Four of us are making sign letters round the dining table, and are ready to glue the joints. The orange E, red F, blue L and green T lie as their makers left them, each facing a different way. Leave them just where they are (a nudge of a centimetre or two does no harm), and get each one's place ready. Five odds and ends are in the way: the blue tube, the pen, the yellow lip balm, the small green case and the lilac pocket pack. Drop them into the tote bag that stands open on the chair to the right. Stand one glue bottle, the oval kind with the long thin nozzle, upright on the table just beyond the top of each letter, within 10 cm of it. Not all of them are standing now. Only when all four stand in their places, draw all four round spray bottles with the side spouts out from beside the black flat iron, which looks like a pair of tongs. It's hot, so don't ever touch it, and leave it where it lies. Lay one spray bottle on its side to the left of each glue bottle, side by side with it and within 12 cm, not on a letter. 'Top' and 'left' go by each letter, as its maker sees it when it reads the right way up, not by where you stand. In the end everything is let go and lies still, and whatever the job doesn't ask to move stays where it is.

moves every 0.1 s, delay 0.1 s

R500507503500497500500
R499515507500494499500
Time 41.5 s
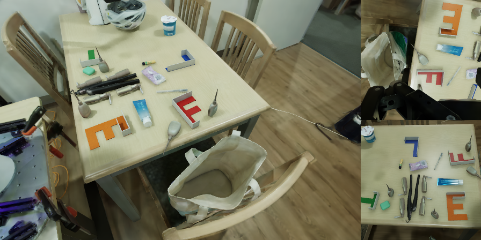C551 R471526328491599506443490582087e362460289

R498531514501487498500
R499545521501481497500
R498558526501476496500
R498566529501473496500
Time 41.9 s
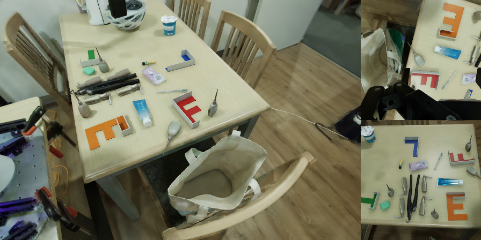C551 R470534332491599506434490575087e363460289

R497570530501471496500
R497570530501470495500
R498570529501470495490
R498569529501470495490
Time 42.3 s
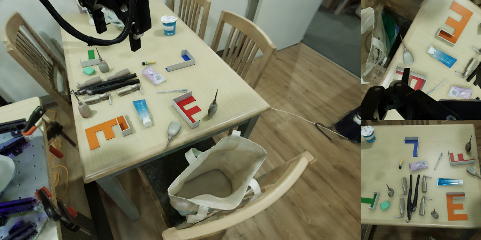C551 R469555341492600504416491554086e367459292

R498569529501470496486
R499569530500469496494
R499569531500469496490
R500569532501469496495
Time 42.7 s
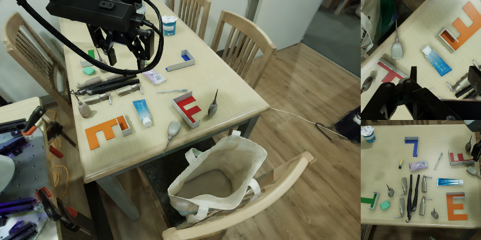C551 R467576350495600502404494527070e375459298

R500570532501470497494
R500570533501470497500
R500570533501470497500
R501571533500470497500
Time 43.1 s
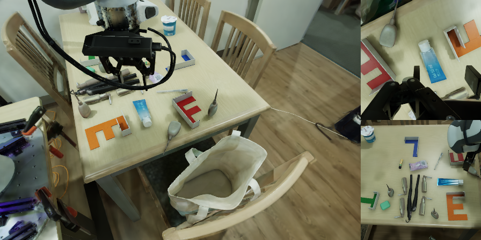C551 R466596359497600501400497497063e386461309

R501567531500473498500
R503562529500475498500
R506550524501481498500
R509541519501486498500
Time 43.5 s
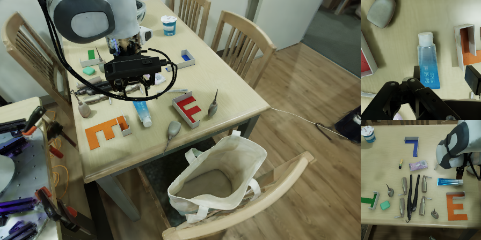C551 R463616366499600499404498471063e397467321

R510529513501492499500
R510521509502495499500
R510511508502497499500
R509505506502498499500
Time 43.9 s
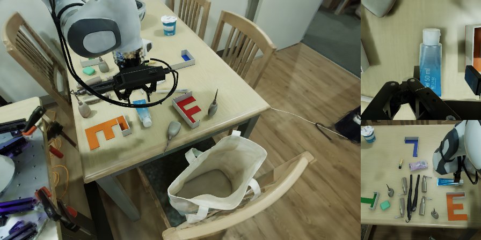C551 R463626369499600498407498463063e403472328

R508501506
R508499505
R507498505
R506499503
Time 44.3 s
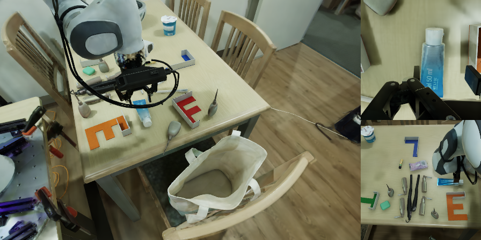C551 R465626370499600499407499462063e404473329

R504500502
R502501501
hold
hold
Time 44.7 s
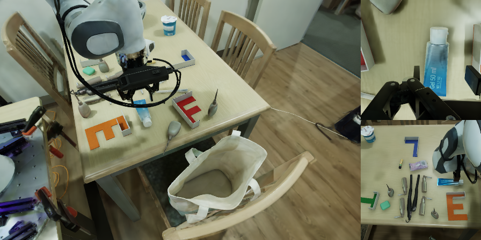C551 R466626371500600500408500462063e404473329

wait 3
R500506499
R500513499
R499527499500501500500
R499539499
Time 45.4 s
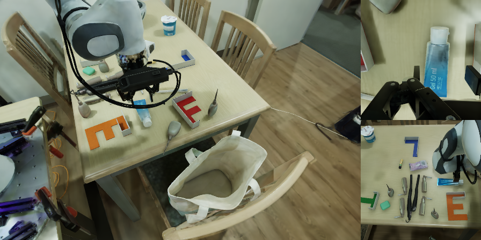C551 R466629371500600500407500462063e406475331

R499543499
R501542500
R502534501
R503527502
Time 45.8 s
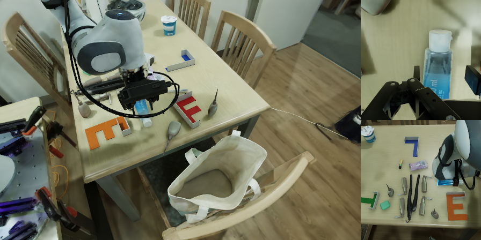C551 R465639370500600500407500463063e411480335

R503519502
R503513502
R502507501
R502503501
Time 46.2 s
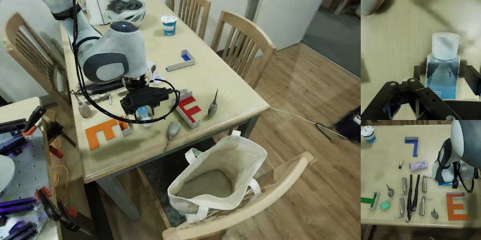C551 R465645370500600500407499463063e415484337

hold
hold
R500500500500500499460
R500500500500500500460
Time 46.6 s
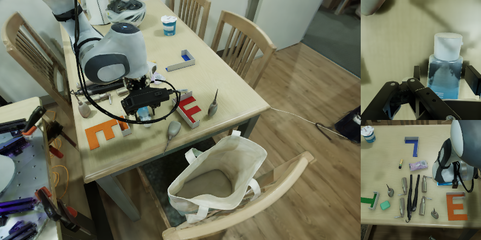C551 R466646370500600500407500463062e416485338

R499500500500500500460
R499500500500500500460
R499500500500500500460
R499500499500500500465
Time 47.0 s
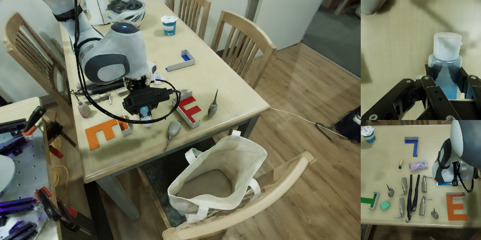C551 R466646371500600500407500463035e416485338

R499500499500500500465
R499500499500500500465
hold
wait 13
R499489499
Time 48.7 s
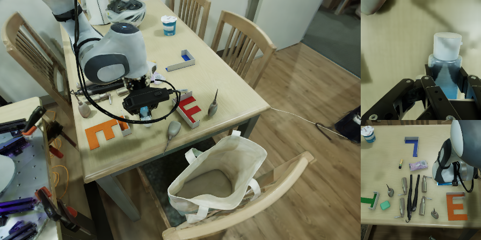C551 R466646371500600500407500463035e415485337

R499478499
R506464491500505500490
R514450484500510500490
R528447468499519501490
R538447456499527502490
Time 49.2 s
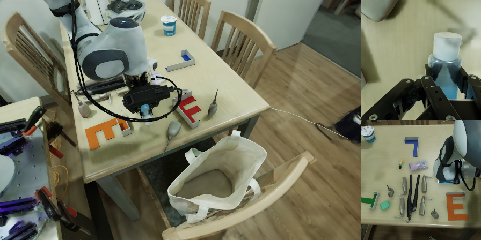C551 R469640369502600501406502466035e414482335

R545455447499532502490
R548464444500535502490
R550472446500536502490
R553477450500537502490
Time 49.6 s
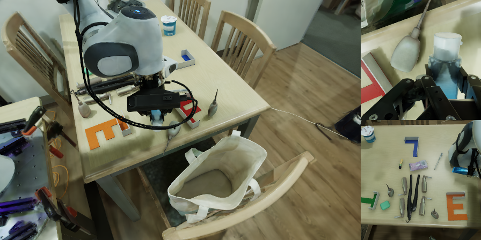C551 R482629352502600500400502495035e412476326

R555481452500537502490
R557484453500537502490
R559488453499537502490
R560493452499537502490
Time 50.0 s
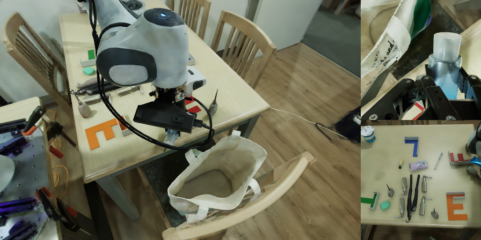C551 R497624334502600501405502530035e415476321

R562498452499537502490
R563502452499537502490
R561507454499535503490
R559511457499533503490
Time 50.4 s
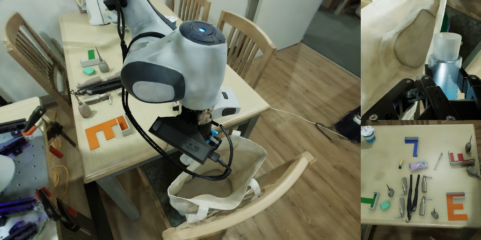C551 R512623317502600501421501561035e422481318

R548516470499526502490
R539521480499520502490
R526521494499513502490
R518518502499508502490
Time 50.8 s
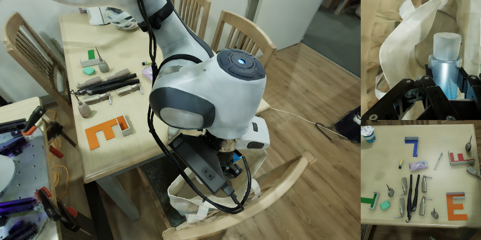C551 R524630304502600500439501579035e431490317

R513510506499505502531
R511502507499503501531
R510496507500503501531
R510494508500503501524
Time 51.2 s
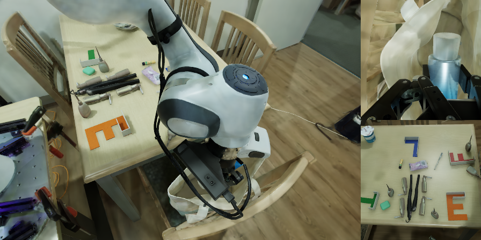C551 R524634304501600500440501580046e434494317

R509493508500503501515
R508494507500503501506
R506496506
R503498504
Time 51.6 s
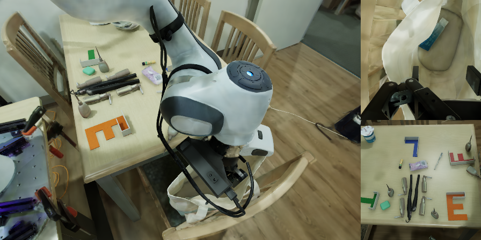C551 R526632305501600500442500581066e434494317

R501500502
hold
R499501498
R499500497
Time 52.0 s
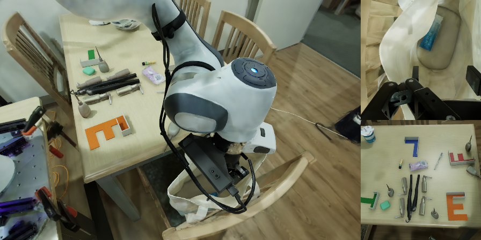C551 R527632307500600501443499582066e434494318

R499499496
R500498497
R500499498
hold
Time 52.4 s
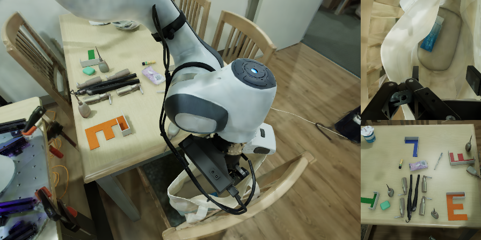C551 R527632306500600500443500582066e434494318

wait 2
R499489500
R499479500
R493474517500502500500
R486472534501505500500
R476477558501508500500
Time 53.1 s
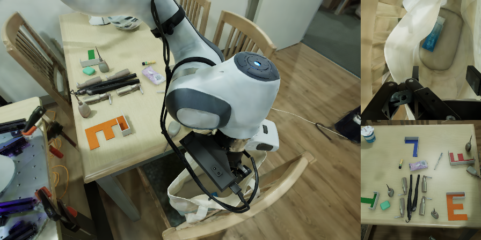C551 R528629307500600499443501582066e433493319

R466483574501511500500
R459489582501512500494
R456491584501513500494
R457492581501513500487
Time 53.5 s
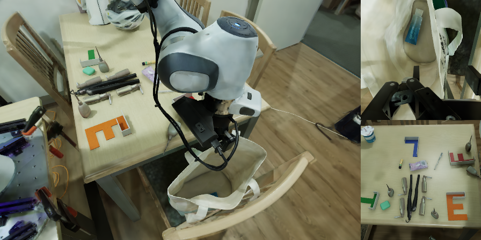C551 R520625334499600499454500589059e426489328

R460491578501514499492
R462491576501514499484
R463491575501514499490
R463491576501514499485
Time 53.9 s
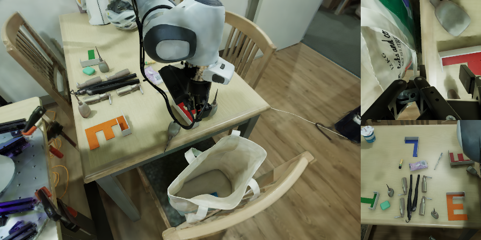C551 R511624357499600499465500594045e419488337

R464491576500514499493
R465491577500514499492
R468491579500514500500
R472494574500513500500
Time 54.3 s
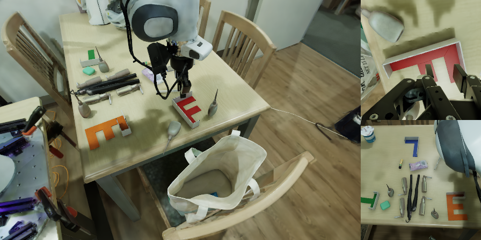C551 R500622383500600499478501598032e412488345

R477497569500512500500
R485506552500510500500
R491513538500507500500
R498518520500505500500
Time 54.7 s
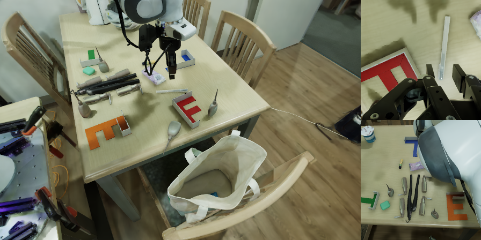C551 R492620404501600500489500599031e407490351

R502520509
R503515504
R503510503
R503505504
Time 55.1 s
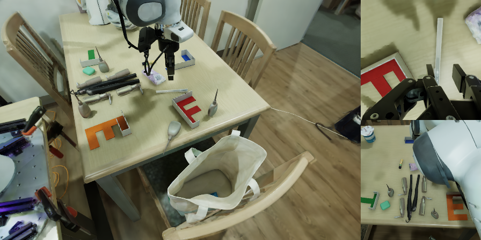C551 R491625406501600498492502600031e407493354

R503502504
R502502504
R502502504
R501502503
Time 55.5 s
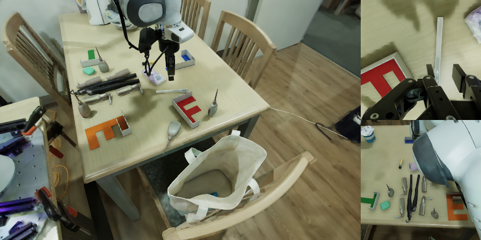C551 R492625406501600498492502600031e407494355

R501502503
R500502503
R500502503
R501501502
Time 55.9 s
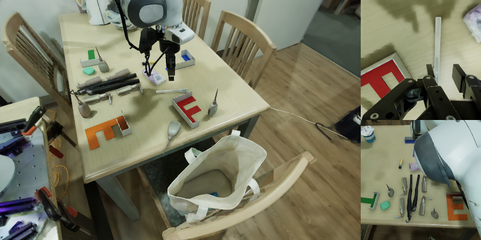C551 R492626407500600499494501600031e408494354

hold
hold
hold
hold
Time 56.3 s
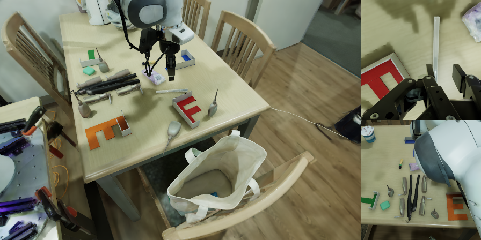C551 R492626407500600500494500600031e408494354

hold
hold
hold
hold
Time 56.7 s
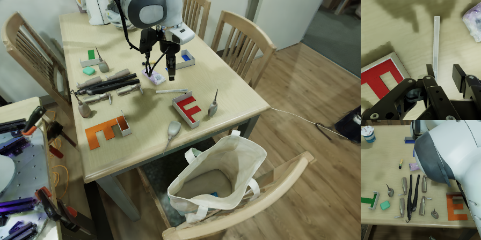C551 R492626407500600500493500600031e408495354

hold
R499507500
R499514500
R500528500499499500500
R500540501
R501542501
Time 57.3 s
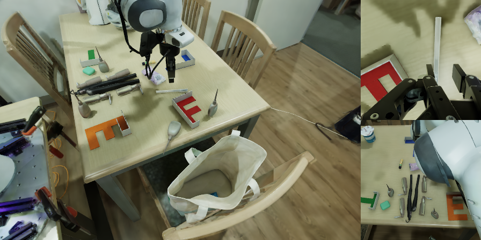C551 R491631407500600500492500600031e409497356

R502541502
R503532503
R504524504
R503516504
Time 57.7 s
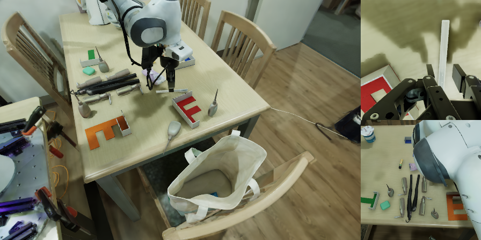C551 R491642407500600499492501600031e412503358

R503512504
R502507503
R502505503
R501503503
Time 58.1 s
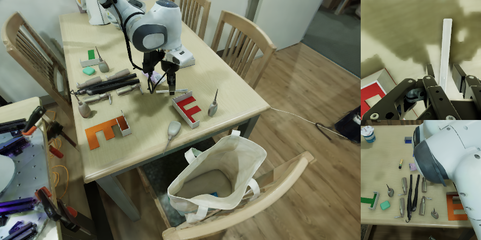C551 R492645407500600499492501600031e413506359

R501503502
R500503502501500500492
R500503502501500500492
R500503501500500500487
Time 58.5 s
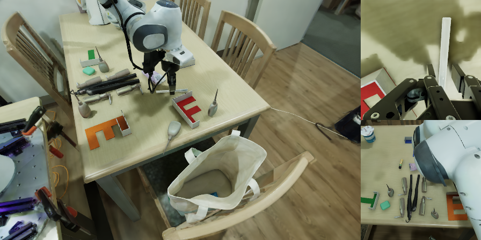C551 R492645408501600499492501600026e413507359

R500503499500500501494
R500503499500500501490
R499503498500500501495
R499503499499500500483
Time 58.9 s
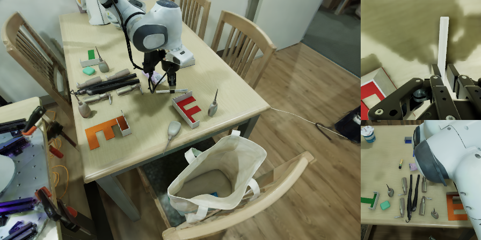C551 R492645408500600500492500600014e414507359

R499503498499500500488
R499503498499500500489
R499503498499500500490
R499503498499500500490
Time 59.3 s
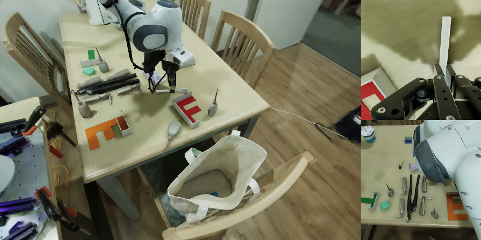C551 R492645408500600500492500600009e414506359

R499503498499500500490
R499503498
R499503498
R499503498
R499503498
R499503498
R499503498
R499493498
R499483498
R502466490499499500490
R505448482499498500490
R511433462499495501490
R513425444499494502490
R514430426499492503490
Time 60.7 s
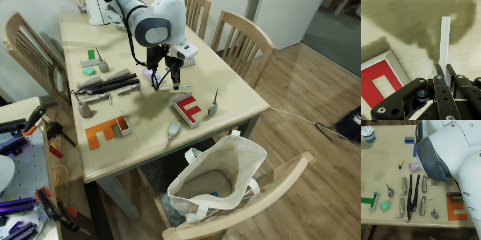C551 R498637404503600500490500599009e414502356

R514438416499492503490
R513451411499492503490
R512460411499491503490
R512468412499491503490
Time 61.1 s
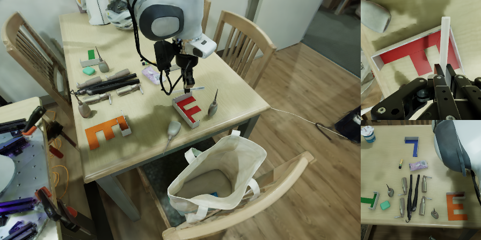C551 R508623381502600500482500598009e416491345

R513473414499491503490
R514477415499491502490
R515480416499491502490
R516484417499491502490
